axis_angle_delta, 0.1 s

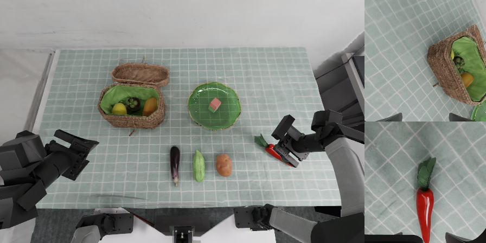R 229 -425 85, 11 12 -99, 74 -68 0, 69. L 243 290 210, 57 6 -82, 70 -55 45, 74. Camera 149 0 755, 33 -1 -94, -4 -100 0

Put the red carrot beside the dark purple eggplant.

right position: 0.5 0.5 -2.7; rotation: -0.02 -0.06 -1.00 1.8
left position: 0.0 0.0 0.0; rotation: 0.06 -0.99 -0.15 0.1
